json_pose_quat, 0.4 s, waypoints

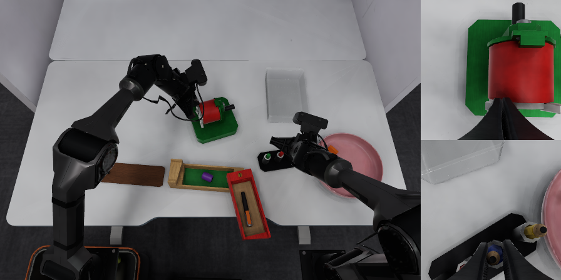R 323 -252 101, 47 -18 -86, -35 -94 0, 12. L 459 46 119, 12 -41 -91, -95 -31 1, 0. Camera -4 -4 876, 41 0 -91, 0 -100 0
{"right": {"position": [0.323, -0.252, 0.101], "rotation": [0.045, 0.950, -0.173, 0.257], "gripper": 0.012}, "left": {"position": [0.459, 0.046, 0.119], "rotation": [0.131, 0.791, -0.572, 0.173], "gripper": 0.000}}

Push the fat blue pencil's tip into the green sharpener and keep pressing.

{"right": {"position": [0.322, -0.251, 0.188], "rotation": [0.046, 0.950, -0.175, 0.255], "gripper": 0.000}, "left": {"position": [0.434, 0.064, 0.139], "rotation": [0.131, 0.792, -0.570, 0.173]}}
